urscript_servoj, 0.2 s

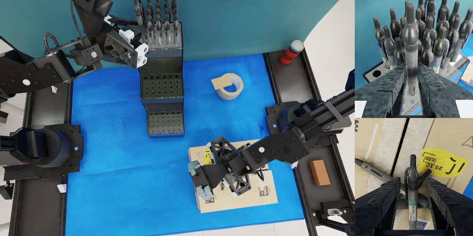R joints 22 0 13 -2 68 5, -137 -110 167, -5 14 -99, 95 31 0, 26. L joints 12 -16 12 50 42 -56, 195 69 407, 67 -64 -37, -69 -72 -1, 8. Camera -146 18 779, 29 -3 -96, -11 -99 0
servoj([0.3857, -0.0064, 0.2257, -0.0413, 1.1880, 0.0803]) # right
rq_move(135) # right
servoj([0.2078, -0.2839, 0.2040, 0.8809, 0.7351, -0.9733]) # left
rq_move(216) # left

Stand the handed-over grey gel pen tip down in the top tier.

servoj([0.3839, 0.0054, 0.2412, -0.0384, 1.1867, 0.0710]) # right
rq_move(128) # right
servoj([0.2061, -0.2814, 0.2072, 0.8857, 0.7361, -0.9803]) # left
rq_move(255) # left
